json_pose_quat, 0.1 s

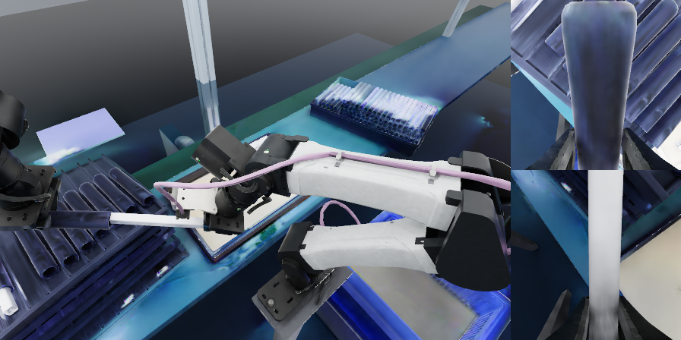R 179 -127 268, 40 33 -86, 80 -58 15, 17. L 325 105 342, 24 2 -97, 80 -57 19, 31. Camera -115 1 755, 52 -44 -73, -64 -77 1
{"right": {"position": [0.179, -0.127, 0.268], "rotation": [0.053, -0.850, -0.454, -0.263], "gripper": 0.017}, "left": {"position": [0.325, 0.105, 0.342], "rotation": [0.049, 0.879, 0.462, 0.110], "gripper": 0.031}}

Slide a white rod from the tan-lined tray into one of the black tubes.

{"right": {"position": [0.178, -0.127, 0.268], "rotation": [0.053, -0.847, -0.461, -0.258], "gripper": 0.000}, "left": {"position": [0.334, 0.118, 0.346], "rotation": [0.046, 0.882, 0.456, 0.104], "gripper": 0.000}}
